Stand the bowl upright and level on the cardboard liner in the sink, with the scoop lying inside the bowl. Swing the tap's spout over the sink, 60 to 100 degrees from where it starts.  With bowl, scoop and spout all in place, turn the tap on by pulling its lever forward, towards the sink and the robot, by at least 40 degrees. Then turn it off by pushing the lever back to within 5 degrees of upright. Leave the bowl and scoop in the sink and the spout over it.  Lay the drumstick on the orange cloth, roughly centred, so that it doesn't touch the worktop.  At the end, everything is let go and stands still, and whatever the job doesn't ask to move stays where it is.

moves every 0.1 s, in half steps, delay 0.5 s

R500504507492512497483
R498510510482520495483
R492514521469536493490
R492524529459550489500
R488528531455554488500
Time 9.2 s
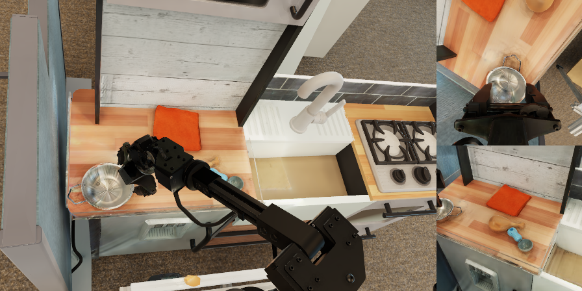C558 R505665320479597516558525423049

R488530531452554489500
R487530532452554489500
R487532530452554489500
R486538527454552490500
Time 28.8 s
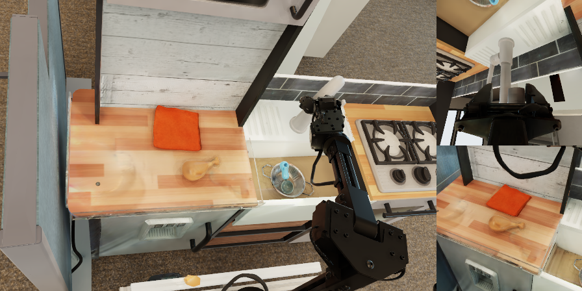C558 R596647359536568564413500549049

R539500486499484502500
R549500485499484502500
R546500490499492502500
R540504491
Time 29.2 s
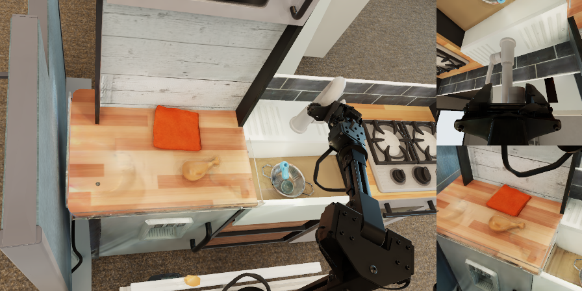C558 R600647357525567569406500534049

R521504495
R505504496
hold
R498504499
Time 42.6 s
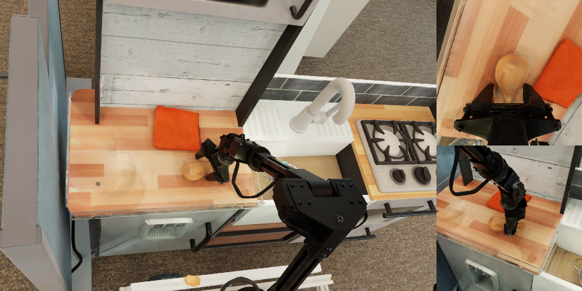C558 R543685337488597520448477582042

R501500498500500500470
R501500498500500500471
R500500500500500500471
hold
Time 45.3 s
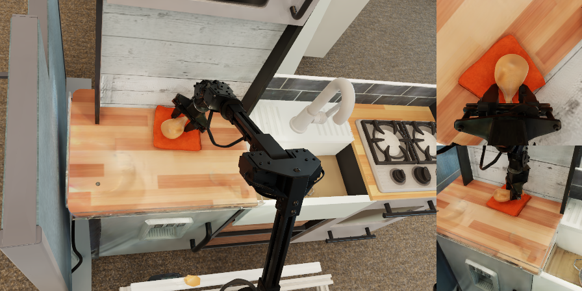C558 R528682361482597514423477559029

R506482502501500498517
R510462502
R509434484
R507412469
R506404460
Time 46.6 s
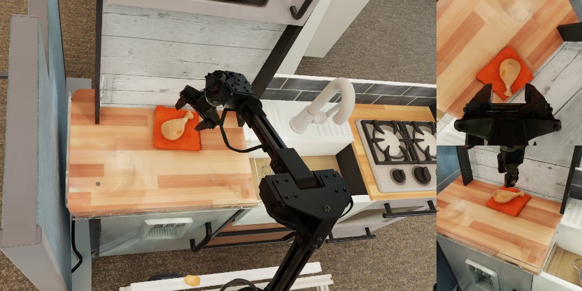C558 R529663353481597516423475559048

R503496492
R502496497
R502498497
hold
hold
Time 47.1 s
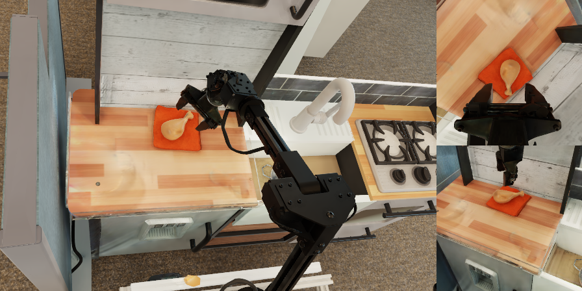C558 R529662352481597516423475559048

hold
hold
hold
hold
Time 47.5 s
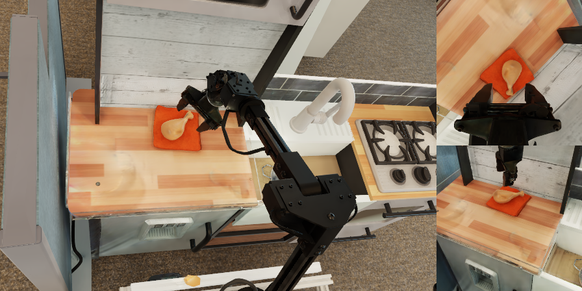C558 R530661352482597516423476559048

hold
hold
hold
hold
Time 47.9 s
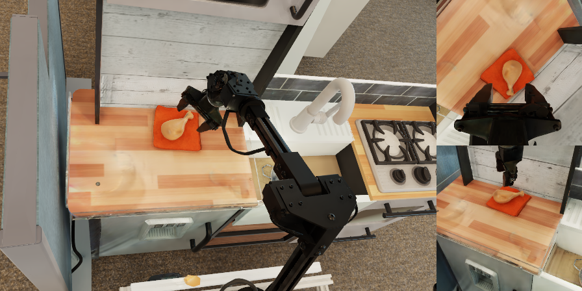C558 R530661352482597516423476559048

hold
hold
hold
hold
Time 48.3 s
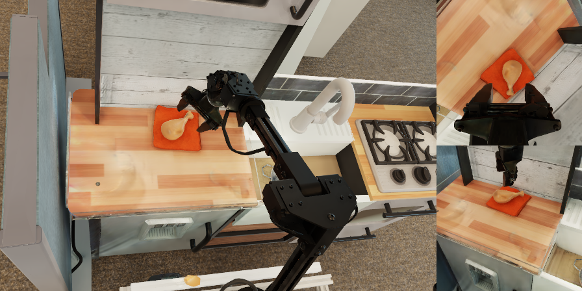C558 R530661352482597516423476559048

done
